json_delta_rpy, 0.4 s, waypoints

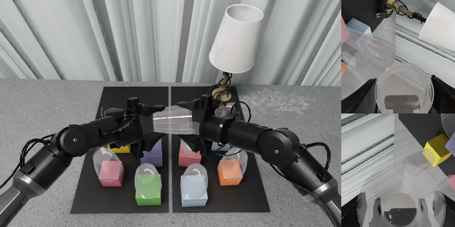R 313 -23 265, 55 74 -38, -53 -4 -85, 74. L 310 36 264, 60 -73 -33, 53 4 85, 62. Camera -22 4 699, 63 1 -77, 1 -100 0

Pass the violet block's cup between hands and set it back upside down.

{"right": {"grip": 1.00}, "left": {"position": {"x": 0.9, "y": 0.1, "z": -0.8}, "grip": 0.57}}
